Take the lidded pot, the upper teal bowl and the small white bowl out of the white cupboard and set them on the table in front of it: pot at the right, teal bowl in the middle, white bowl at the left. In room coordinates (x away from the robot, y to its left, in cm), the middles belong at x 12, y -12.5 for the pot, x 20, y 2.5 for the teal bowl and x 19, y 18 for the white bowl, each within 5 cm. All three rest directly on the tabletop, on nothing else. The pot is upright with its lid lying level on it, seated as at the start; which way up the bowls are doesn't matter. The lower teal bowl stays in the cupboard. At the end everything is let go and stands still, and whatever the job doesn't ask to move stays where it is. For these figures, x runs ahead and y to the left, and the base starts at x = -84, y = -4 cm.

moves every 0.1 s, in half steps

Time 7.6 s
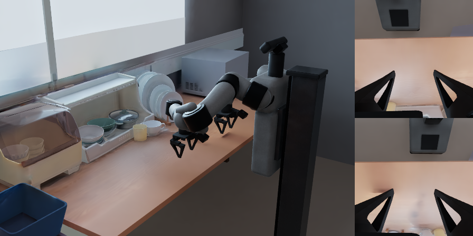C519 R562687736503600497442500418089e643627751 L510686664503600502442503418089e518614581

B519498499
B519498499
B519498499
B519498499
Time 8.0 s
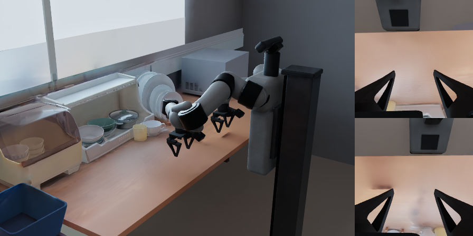C519 R558687739503600497442500418089e639627754 L506686668503600502442503418089e514614584

B519497500
B519497499
B518497499
B519498499
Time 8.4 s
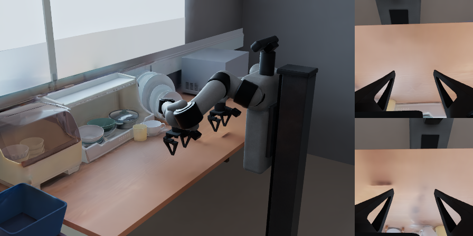C519 R554687742503600497442500418089e635627757 L502686671503600502442503418089e510614588

B519498499
B519498499
B519498499
B519498500
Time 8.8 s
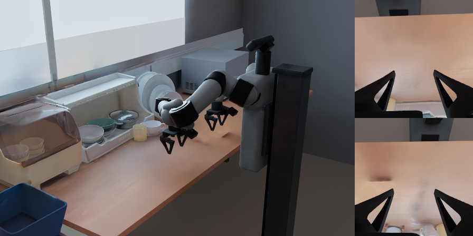C519 R551687745503600497442500418089e632627760 L498686674503600502442503418089e507614591

B519498500
B519498499
B519498499
B519498499
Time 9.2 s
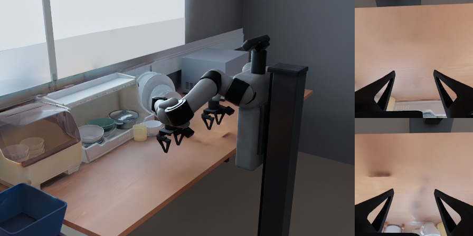C519 R547687748503600497442500419089e628627763 L495686677503600502442503419089e503614594

B519498499
B518497499
B519497499
B518497499
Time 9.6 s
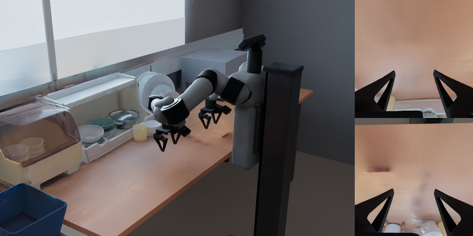C519 R544687752503600497442500419089e625627766 L491686680503600502442503419089e499614597

B519498499
B519498500
B519498500
B519498499
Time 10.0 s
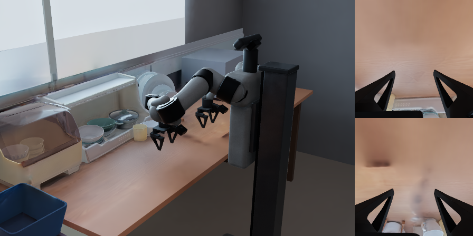C519 R540687755503600497442500419089e621627769 L487686684503600502442503419089e495614600

B519498499
B519498499
B519498499
B519498499
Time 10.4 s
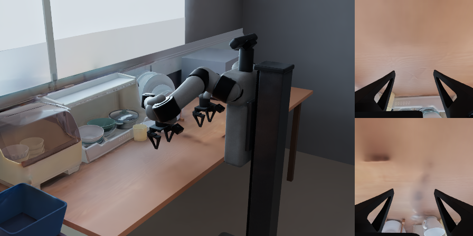C519 R537687757503600497442500419089e618627772 L484686686503600502442503419089e492614603

B519498500
B519498500
B519497499
B519497499
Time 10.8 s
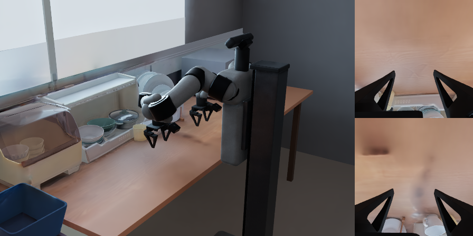C519 R533687761503600497442500419089e614627775 L480686690503600502442503419089e487614607

B519497499
B519498499
B519498499
B514498500
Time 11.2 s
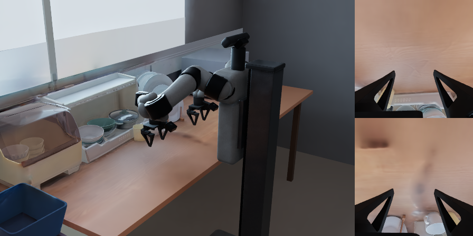C519 R529687764503600497441500419089e611627778 L476686693503600502442503419089e484614610

B509498500
hold
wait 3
L498500504502498499500e500500500
L489500513503488498500e498500501
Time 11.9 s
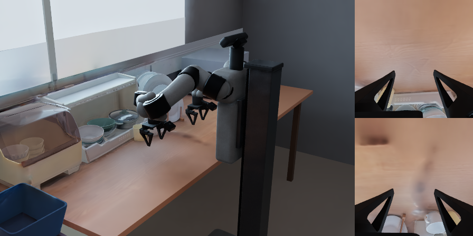C519 R528687765503600497441500419089e609627780 L475686695502600502443503418089e483614611

L478498524508476497500e498500504
L468494538514466495500e496502505
L458492548519458492500e496504508
L440490553521450492500e494502509
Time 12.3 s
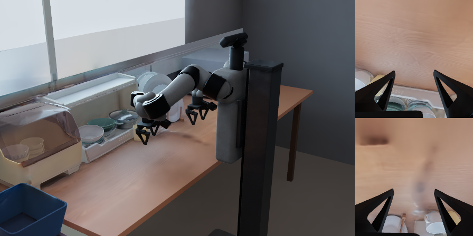C519 R528687765503600497441500419089e609627780 L468686701504599510461511408089e482614612

L422486556524444495500e494502512
L413486553525442497500e492502513
L402484546526438498500e492502513
L391482534524436500500e492500513
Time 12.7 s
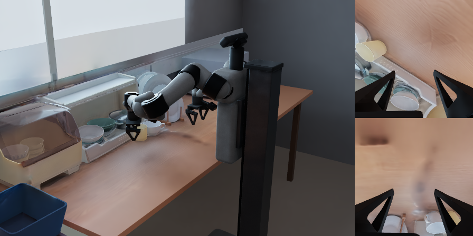C519 R528687765503600497441500419089e609627780 L447682711495595529508530405089e481614614

L386480523524438502500e493500515
L385482511524440505500e493500515
L391482500522444506500e492500513
L401484490516448506500e494500512
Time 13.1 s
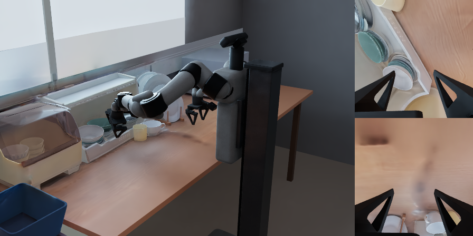C519 R528687765503600497441500419089e609627780 L423678712476589538544545422089e480614617

L414486483512456506500e494500512
L431488483512464506500e495500511
L451494486508472504500e496500508
L474500492504484502500e497502507
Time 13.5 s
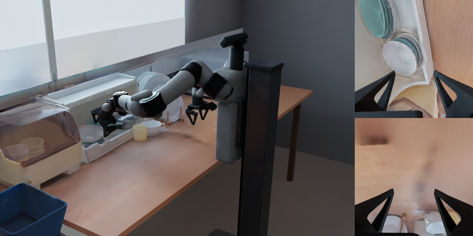C519 R528687765503600497441500419089e609627780 L410676708463586536558551437089e479614618

L494500502e500502503
hold
hold
hold
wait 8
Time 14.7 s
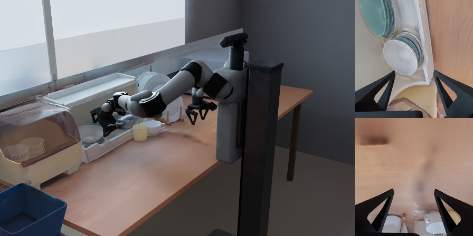C519 R528687765503600497441500419089e609627780 L409676708463586536559552438089e479614619

L497506500503500500460
L496514501507500500460
L495520496507500500460
L496522495506500498470
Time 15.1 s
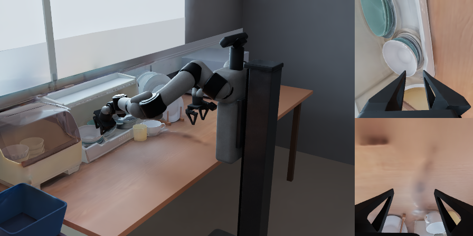C519 R528687765503600497441500419089e609627780 L409679709463584539559554440034e479615619

L494520499507500500486
L491516501508500501500
L488520504506500501500
L483520507
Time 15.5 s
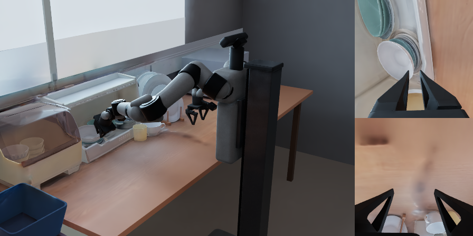C519 R528687765503600497441500419089e609627780 L408684709464583542560555442024e479618619

L484512509504500502500
L485510511
L483512510
L486510508
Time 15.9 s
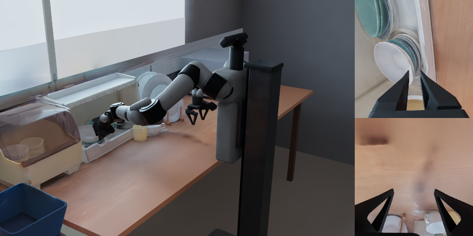C519 R528687765503600497441500419089e609627780 L407687711464582544560556443024e478622621

L489504505
L487500502
L486498501
L490494500
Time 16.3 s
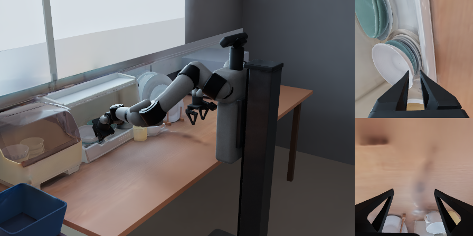C519 R528687765503600497441500419089e609627780 L406689712464582544560556443024e478624623

L492492499
L490492497
L490494497
L492492499500500503475
L494496499500500500475
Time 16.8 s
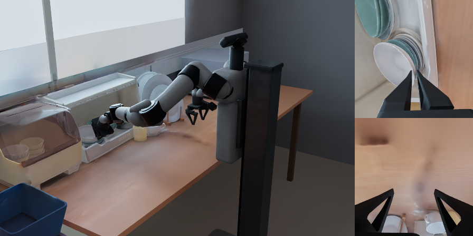C519 R528687765503600497441500419089e609627780 L405688712463582544559557443009e478624623

L497498500500500500488
L499500498500500500495
L499500498500500500495
L499500498500500500495
L500488497
L502476496
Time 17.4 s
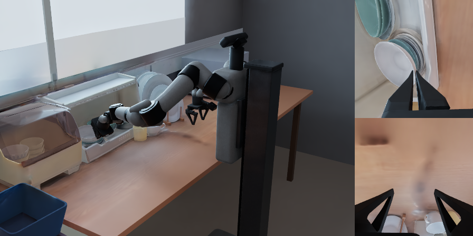C519 R528687765503600497441500419089e609627780 L405688712463582544559557443005e478624623

L502468496
L499470498
L500464497
L505458494
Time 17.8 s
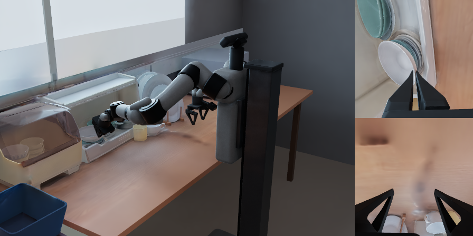C519 R528687765503600497441500419089e609627780 L408685711465583544560556443005e479621621

L507458493
L505460489
L505464494
L509466491
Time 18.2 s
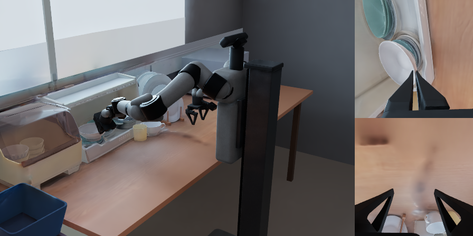C519 R528687765503600497441500419089e609627780 L410680709465583544560556443005e479617618

L512466489
L509470491
L502480496
L498488501
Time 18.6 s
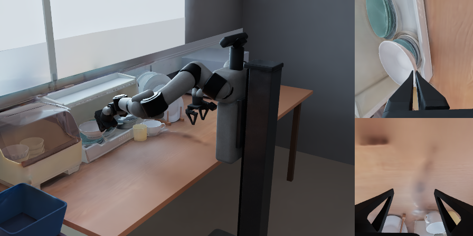C519 R528687765503600497441500419089e609627780 L411677707464583543560556443005e480613615

L501490504
L501490504
L501490504
L500490503
L500492503
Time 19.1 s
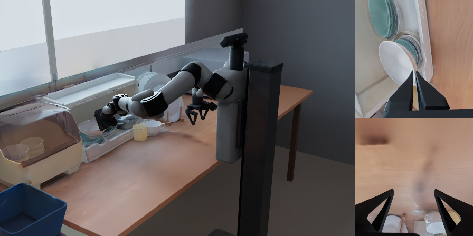C519 R528687765503600497441500419089e609627780 L411675707463582544560557443005e480612615

L500496503
hold
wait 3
L509502496498502501495e502492496
L528504485499504506495e511470485
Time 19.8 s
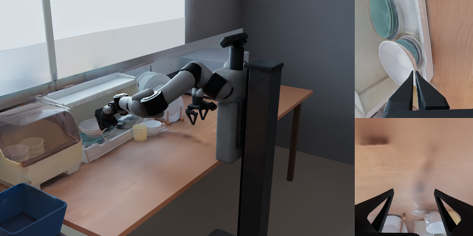C519 R528687765503600497441500419089e609627780 L413675707463581545558558443005e481610614

L557504466500508507495e524440468
L578504444500508507495e538416460
L588498424502504506495e551402458
L592488419505498504495e561400461
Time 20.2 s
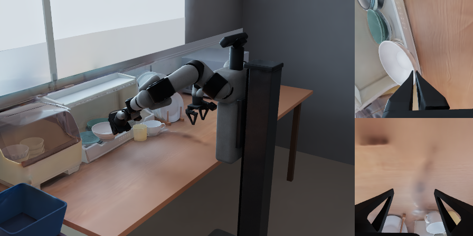C519 R528687765503600497441500419089e609627780 L430677697463579548554561442005e488596608

L584480425507492503495e564408469
L565476440507490503495e556428479
L536474464505492504495e538454487
L508484484e515478494
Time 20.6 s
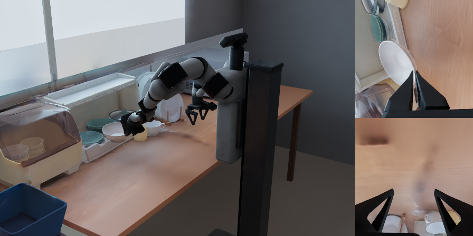C519 R528687765503600497441500419089e609627780 L443674688460577550557563448005e498584604

L499496491
L496502495
hold
hold
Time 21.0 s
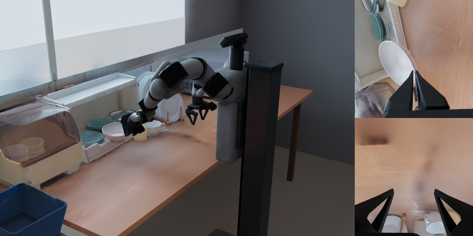C519 R528687765503600497441500419089e609627780 L443674687460577549557563448005e498583604

hold
L498512501
L498524501
L497532500
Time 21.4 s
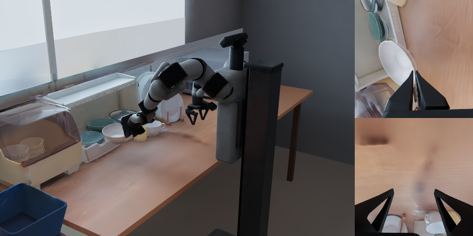C519 R528687765503600497441500419089e609627780 L443676687460577549558563448005e497584604

L497532502
L497532502
L500532503
L500534503
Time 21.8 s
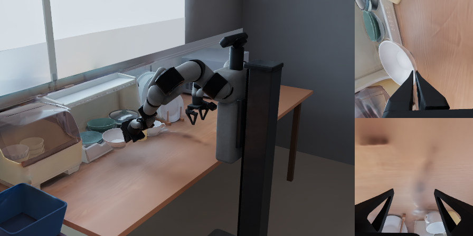C519 R528687765503600497441500419089e609627780 L443682687460577549558563448005e495589604

L500528503
L500528503
L500530503
L498534501
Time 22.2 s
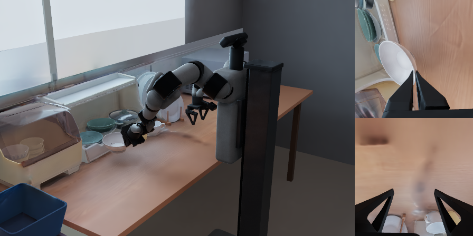C519 R528687765503600497441500419089e609627780 L443688687460577549558563448005e492593605

L501534502
L500532503
L500532503e489518513
L500520503e494510512
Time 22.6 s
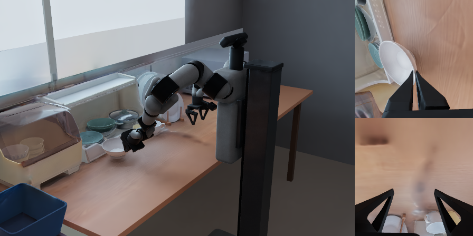C519 R528687765503600497441500419089e609627780 L443694685459578548558562448005e490597606

L500514507
L496512515504504505495
L501522509
L501522502
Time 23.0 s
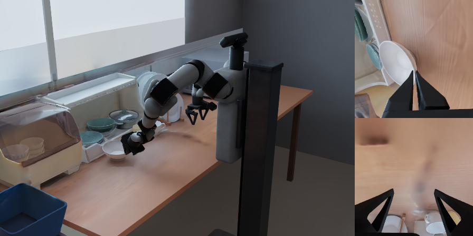C519 R528687765503600497441500419089e609627780 L442697687459577549557564448005e489599607

L502516503
L501506504
hold
L500500503500502500522
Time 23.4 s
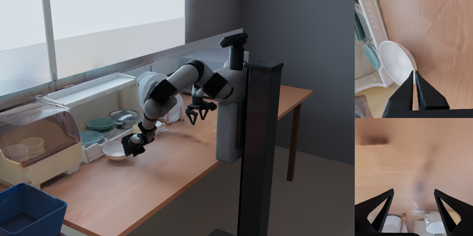C519 R528687765503600497441500419089e609627780 L443699687459577549557563448006e489600607

L500502503500502500522
L500502503500502500518
hold
hold
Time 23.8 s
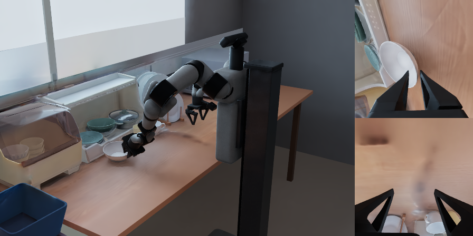C519 R528687765503600497441500419089e609627780 L443698687459577550557564448025e489600607

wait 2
L504490495
L507478493
L509472489
L511474485
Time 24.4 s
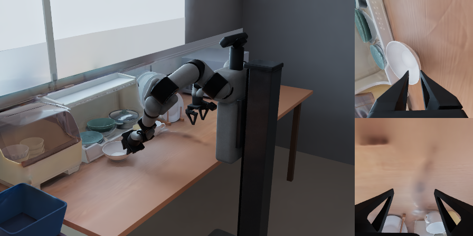C519 R528687765503600497441500419089e609627780 L442693687458575551555566448026e490597607

L513476483
L517478483
L517488486
L517488486
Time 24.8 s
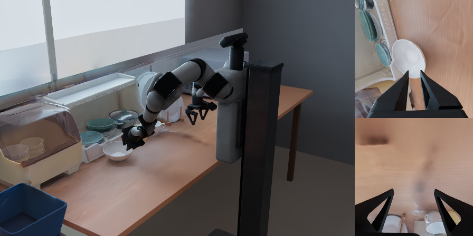C519 R528687765503600497441500419089e609627780 L443688686457575551554566448026e493592605

L518484487
L517480486
L514480485
L515482487
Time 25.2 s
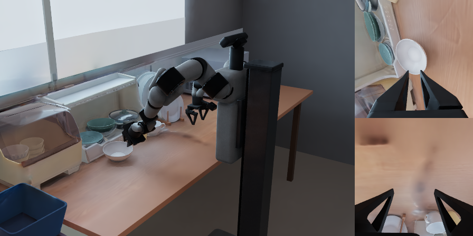C519 R528687765503600497441500419089e609627780 L443683685458575551554566448026e495588604

L515482489
L513482491
L513492491
L511502492
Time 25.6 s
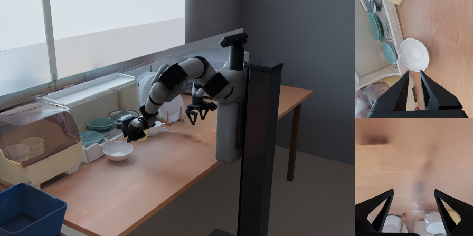C519 R528687765503600497441500419089e609627780 L444678684457575551554566448026e498585604

L511510492
L513510493
L511510492
L511510492
L508506494
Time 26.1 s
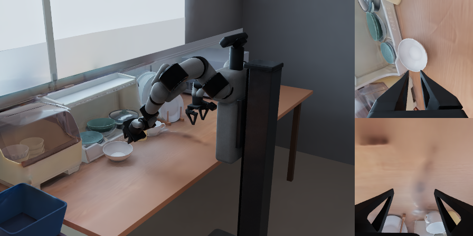C519 R528687765503600497441500419089e609627780 L445679683458576550556565448026e498584603

L506504498
L504502499
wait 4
L497502502e496504501
L487508509497502502500e488512504
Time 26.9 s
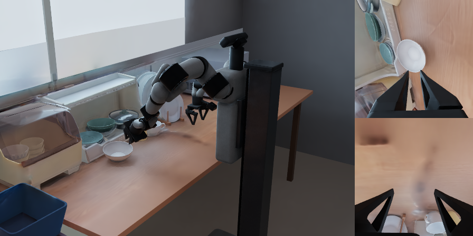C519 R528687765503600497441500419089e609627780 L446680683459576550556564448026e498584603

L474516522492506503500e475526510
L453516541490508507500e461542518
L439518556489510508500e453554527
L431512575488510511500e445562537
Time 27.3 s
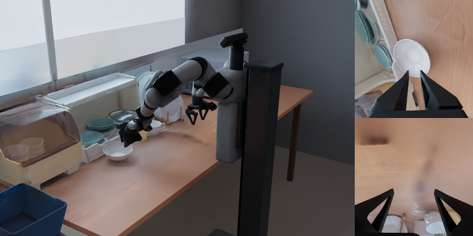C519 R528687765503600497441500419089e609627780 L440685688461580545555559441026e492591606

L421504592489508513500e443568548
L420500605489506513500e442572559
L423494615490502510500e444576573
L424486624493496507500e449576583
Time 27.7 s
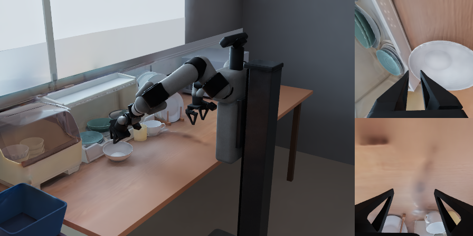C519 R528687765503600497441500419089e609627780 L423688706457583536550555433026e481607619

L433476632496492505500e455572594
L446474630498488501500e463566603
L463468630500486497500e473560606
L476468624501484492500e481554607
